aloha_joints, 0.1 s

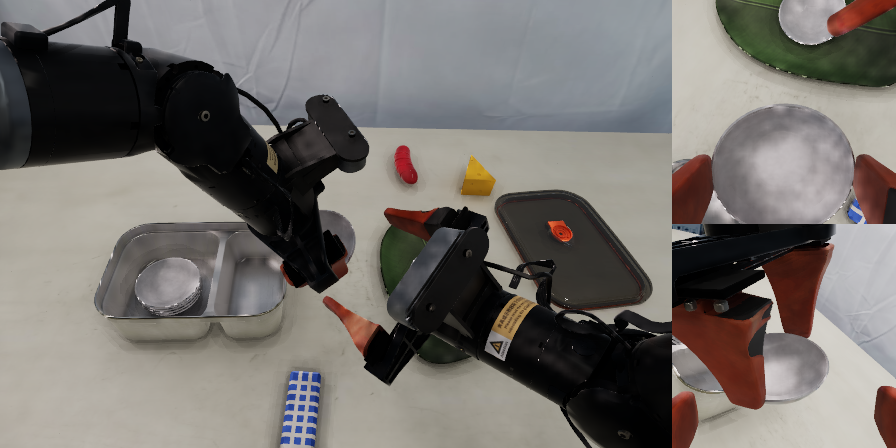R joints 38 92 -17 -11 -58 -18, 271 -41 159, 67 71 -22, 72 -56 39, 96. L joints -42 97 -68 -9 38 29, 306 9 153, 32 -37 -87, -88 -46 -13, 77. Camera -7 -6 485, 71 -1 -70, 1 -100 2
[-0.733, 1.687, -1.192, -0.150, 0.660, 0.507, 0.78, 0.669, 1.611, -0.302, -0.185, -1.017, -0.314, 0.97]

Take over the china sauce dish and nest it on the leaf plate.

[-0.733, 1.686, -1.192, -0.150, 0.659, 0.507, 0.65, 0.682, 1.637, -0.327, -0.164, -1.020, -0.319, 0.96]
